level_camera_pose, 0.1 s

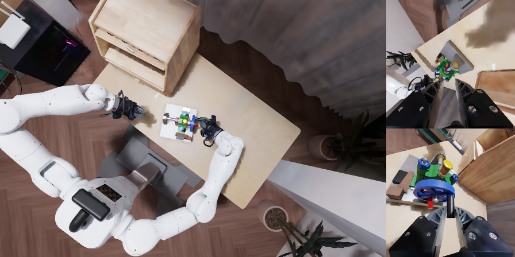R 45 1159 104, -55 66 51, 17 -50 85, 17. L -253 1065 138, 65 74 -17, -38 51 77, 21. Camera 1280, 0 100 5, 100 0 0
R511790276445566551517450585017 L437766284565574483462551577021

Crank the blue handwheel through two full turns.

R512796278445566551518450585000
